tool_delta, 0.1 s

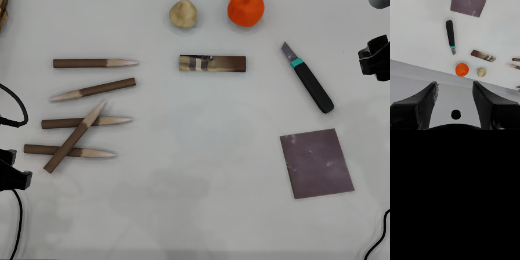R 255 536 350, -17 85 49, -93 3 -36, 53. L -290 606 226, 0 84 55, -97 -14 21, 30. Camera 861, -1 92 40, 100 1 0

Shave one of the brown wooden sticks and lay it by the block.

R481493533500503498501 L490502516501505505499
